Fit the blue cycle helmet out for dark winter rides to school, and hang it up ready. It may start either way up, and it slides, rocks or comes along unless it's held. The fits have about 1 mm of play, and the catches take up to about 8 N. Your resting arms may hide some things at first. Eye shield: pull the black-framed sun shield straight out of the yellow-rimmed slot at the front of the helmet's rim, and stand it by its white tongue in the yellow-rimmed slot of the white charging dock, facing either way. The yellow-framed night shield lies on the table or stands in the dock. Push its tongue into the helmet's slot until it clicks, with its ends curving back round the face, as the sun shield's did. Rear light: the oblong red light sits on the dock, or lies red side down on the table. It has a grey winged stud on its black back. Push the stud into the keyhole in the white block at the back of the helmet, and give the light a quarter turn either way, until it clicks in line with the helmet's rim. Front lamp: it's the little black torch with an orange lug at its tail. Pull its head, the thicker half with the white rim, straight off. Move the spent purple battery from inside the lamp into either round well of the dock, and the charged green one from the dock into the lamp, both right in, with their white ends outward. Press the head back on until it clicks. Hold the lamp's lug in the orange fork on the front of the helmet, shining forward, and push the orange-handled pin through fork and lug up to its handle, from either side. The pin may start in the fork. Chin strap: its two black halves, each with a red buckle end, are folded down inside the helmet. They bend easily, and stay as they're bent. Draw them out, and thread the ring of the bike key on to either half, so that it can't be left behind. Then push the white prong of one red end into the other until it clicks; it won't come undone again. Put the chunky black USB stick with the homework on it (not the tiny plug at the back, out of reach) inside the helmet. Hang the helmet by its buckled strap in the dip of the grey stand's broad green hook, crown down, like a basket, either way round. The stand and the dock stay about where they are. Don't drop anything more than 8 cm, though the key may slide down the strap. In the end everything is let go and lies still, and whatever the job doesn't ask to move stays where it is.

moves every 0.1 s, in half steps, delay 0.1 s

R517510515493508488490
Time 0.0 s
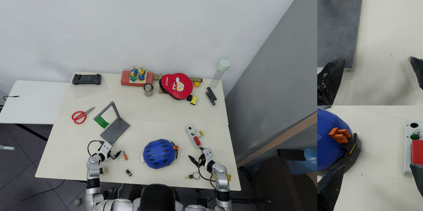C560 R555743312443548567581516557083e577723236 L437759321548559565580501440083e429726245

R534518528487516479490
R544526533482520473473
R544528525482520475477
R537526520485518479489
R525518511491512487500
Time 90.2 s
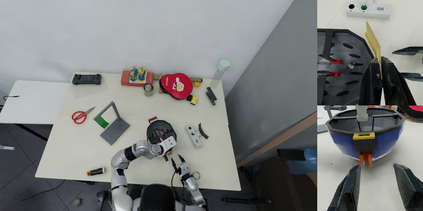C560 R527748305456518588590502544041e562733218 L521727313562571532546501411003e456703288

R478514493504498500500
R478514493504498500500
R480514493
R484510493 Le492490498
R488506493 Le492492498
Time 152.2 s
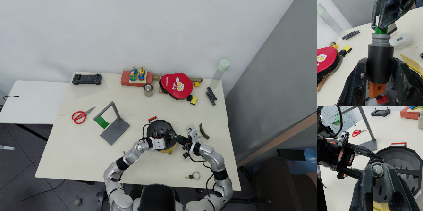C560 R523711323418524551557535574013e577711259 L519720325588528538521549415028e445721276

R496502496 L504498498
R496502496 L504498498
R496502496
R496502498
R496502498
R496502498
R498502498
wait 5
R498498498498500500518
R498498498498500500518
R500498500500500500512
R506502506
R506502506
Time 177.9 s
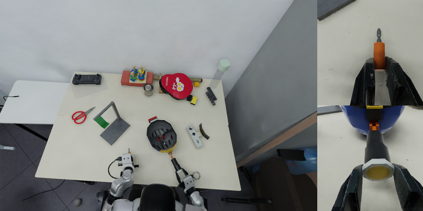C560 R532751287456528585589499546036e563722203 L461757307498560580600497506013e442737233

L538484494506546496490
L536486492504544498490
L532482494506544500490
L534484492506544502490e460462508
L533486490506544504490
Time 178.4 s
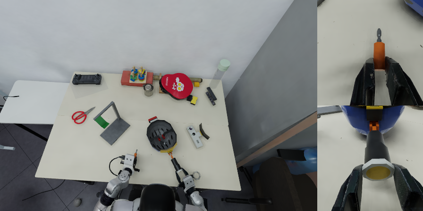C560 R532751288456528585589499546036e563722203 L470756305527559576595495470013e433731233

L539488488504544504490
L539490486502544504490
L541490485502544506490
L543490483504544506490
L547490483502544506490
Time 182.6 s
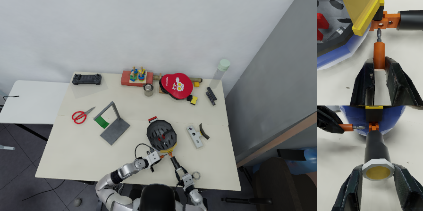C560 R531751290457529585589498546036e563724205 L507752303572560536544502410013e437726263

hold
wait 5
R498500504 L502500498498500500490
R495498510
R495500510
R495500510
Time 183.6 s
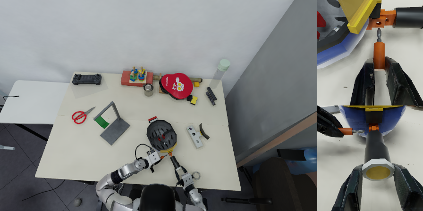C560 R530751291456528585589499546036e563725206 L507752302572560535544501410013e437727263

R495502512
R495502510
R496502506
hold
hold
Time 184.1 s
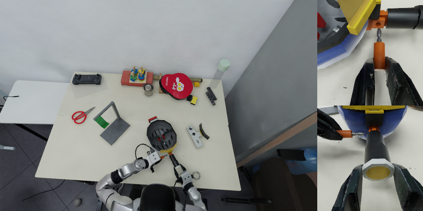C560 R530751293457529585589499546036e563726207 L507752302572560535544501410013e437727263

hold
hold
R498500500502504502490 L504502502498498502490
R496502500502506506490 L510500505
R496502500502504504490 L512502505
L510506507
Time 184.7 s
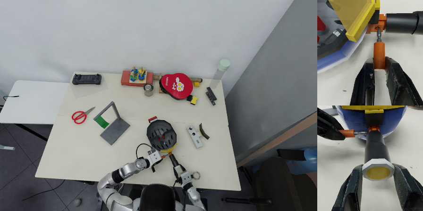C560 R529752293458527586590501543036e562727207 L509751303571560536544501410013e439727265

L512506507
L514506507
L514504507
L514500507
L516500507
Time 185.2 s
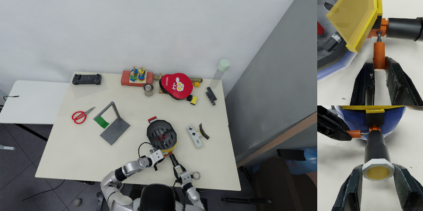C560 R529751293459527587590501543036e561727207 L512752305571561536545500411013e442728267

L516500507
L512500505
R498500498 L512498505
R496500498 L512498505
R496500498 L512498505
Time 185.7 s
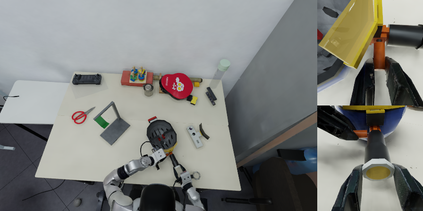C560 R529751293458527587590501543036e561727207 L514752306570561536545500411013e444728269

L508498504
L504498502
hold
L504498500
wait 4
R498498500500500500523
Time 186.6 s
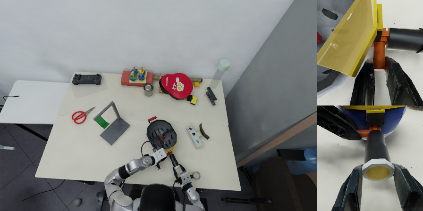C560 R529752293459527587590500543036e561727207 L515752307570562536545500411013e445728270

R498498498500500500523
R502502500500502500515
R504504500
R504506500
R504506500
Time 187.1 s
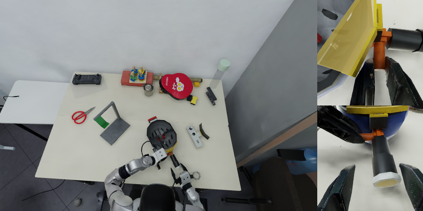C560 R528750293458526587590501544057e561726206 L515752307570561536545501411013e445728270

R502504500
R514494473
R527486448
R523480456
R514456507508492500500
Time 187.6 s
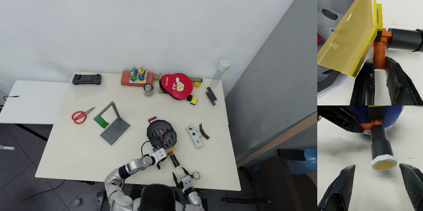C560 R532751286459529587590501543057e563722204 L515752307570561536545501411013e445728270

R513442541508484500500
R515438551504482500500
R512460531498490502500
R512462533498490500500 L492500498500508502490
R513454541498486498500 L486500497500516502490
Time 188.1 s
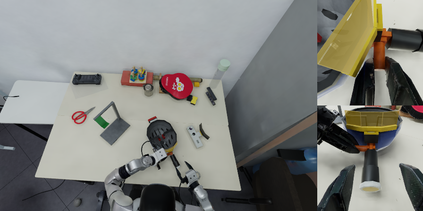C560 R533740294450526583585499552057e570721210 L515752307571562535544501410013e445728270

R515440553500480496500 L482502493500522500490
R514462533498488500500 L490502497500514498490
R514464537496490498500 L488502497500516498490
R515458547496488496500e536472570 L484502497500520500490
R516444559496482492500e541462588 L480500497500524500490
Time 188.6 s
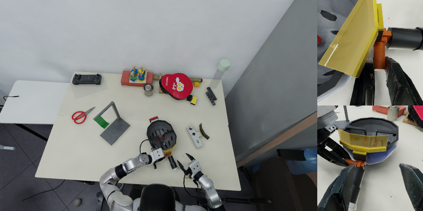C560 R534730304440527575577495564057e577719223 L511752305575562524530501405013e440724270

R516466539494490498500 L488500499500514500490
R515466541492492496500 L486500501500514500490
R511458551491488491500 L482500501500520500490
R510450562491484487500 L478500501500522500490
R506464564481484483494 L474500504500526500490
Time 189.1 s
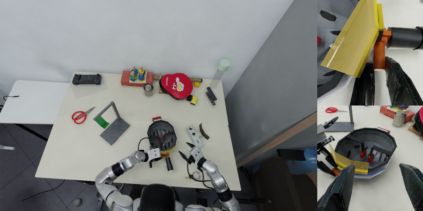C560 R534719315432535565567492574057e582710242 L507752305578562513515501401013e437719270

R502470566477482479494 L472500504500532500490
R498486560472484474494 L468500508500534500490
R501508552470490470500 L467500510500536500490
R497522542470494466500 L467500512500534500490
R494526536472496466500 L465500514500534500490
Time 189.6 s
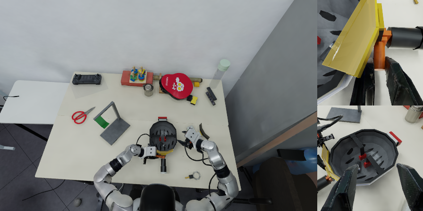C560 R530716326432558545552494585050e577699263 L502752306578562491488500401013e437716272

R492532529474498466495 L467500516500534498490
R491536525476500465495 L467500518500534498490
R489540519476500465495 L467500522500534500490
R487542517478500465500 L467500522500534500490
R489544515482500465500 L475502518500520500490
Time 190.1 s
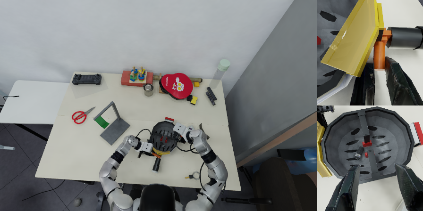C560 R524727329450582526545499589043e566693276 L497752308573561468459501409013e442716277

R493538512486502469500 L481502511
R497526512491502477500 L488500507
R499516512495502482500 L492498504e494484504
R499508512497502488500 L492498504496494502490e492482504
R497502512499502490500 L496500502496494500490
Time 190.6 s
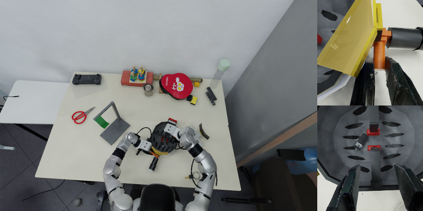C560 R522739328466593514542502591043e556693282 L495752309571562465455501411013e446715280

R497494514502502492500 L498500504496494498490
R497492514504502494500 L498500504
R497490514504502496500 L498500504
R495490514504502496500
R495492514502502494500 Le496484504
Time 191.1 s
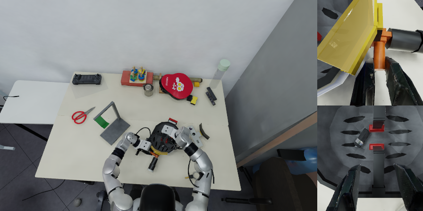C560 R521743328472595510542502591043e552694283 L494752309572560465457499410013e445714280

R497486514 Le496482506
R501480516506504500500
R501476516506504502500
R499476516506504502500
R499476516506502502500
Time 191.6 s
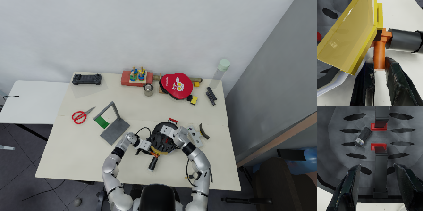C560 R521744328474596509542503591043e550694284 L494752309572561465457499410013e445712281

R499474516508502502500
R499480512506502502500
R498488508
R500492504
hold
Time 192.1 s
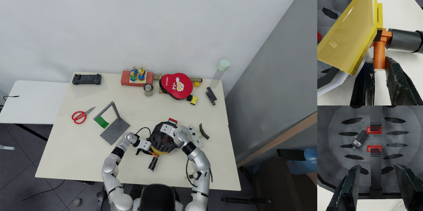C560 R521741329474596512542501591043e550693284 L494752309572561465457500410013e445712281

hold
hold
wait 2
R492524502
R486544505500500502500
R488542505
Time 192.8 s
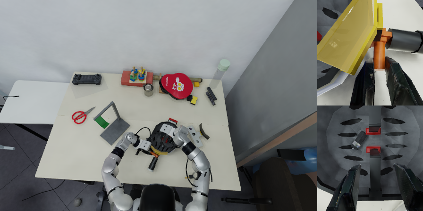C560 R519744330473596512542500591043e549694284 L494752309572561466457500410013e445712281

R492536504
R490534503
R490536501
R492530502500500502500
R494524502
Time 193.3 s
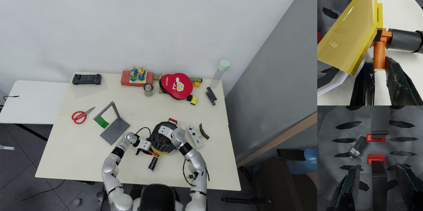C560 R517751331473595513543500590043e546698284 L494752309572561466457500410013e445712281

R496516500
R496516498
R496520498
R496522498
R496522500
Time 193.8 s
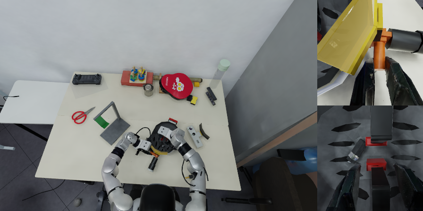C560 R516754331472595513543500590043e545700284 L494752309572561466457500410013e445712281

R498516500
R498510498498500500468
R500508496498500500468
R500508496498500500482
R500506498498500498486
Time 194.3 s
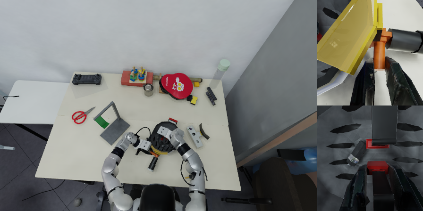C560 R516755331472595513543501590026e544701284 L494752310572561466457500410013e445712281

R500506498500500498486
R502506498500500498486
R502502498
hold
hold
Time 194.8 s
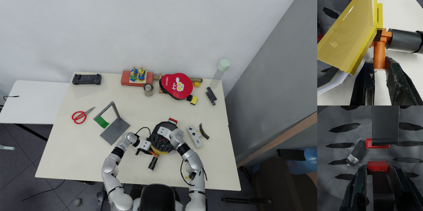C560 R516756331472595513543501590026e546701284 L494752310572561466457500410013e445711281

hold
R490480503505500512490 L500500500500502500514
R482458507510502525490 L500500500500502500514
R478440507516506535490 L475478512502500500510
R480432505519508541490 L449458521
R486434503521510541490 L442454508502484500500
R486434501523508543490 L449462485502470500500
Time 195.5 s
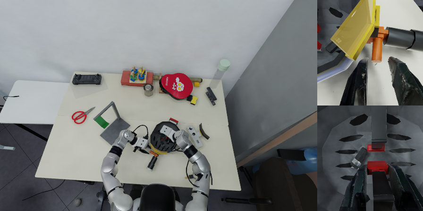C560 R515747332454586524548501588026e555703281 L487746313572562469460502408025e441708278

R492438498523508543490 L458466467500462502500
R494436498525506545490 L476466461502464500500
R494440498527504544490 L474464470504464504500e446440431
R494444496527504544490 L472462474506464508500e460438434
R494450496527502544490 L473464482505466514500
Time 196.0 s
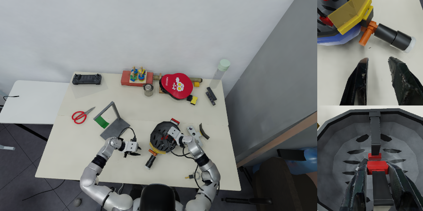C560 R516739331435564540554501584026e566711272 L476737307575566496489506401025e427697265

R496452496527502544490 L473466486503466518500
R498452496529500544490 L476464503505470524500
R500452494529500544490 L477464513506472530500
R502454494529500544490 L484466531502474534505
R502456492529500544490 L481468545500474538505
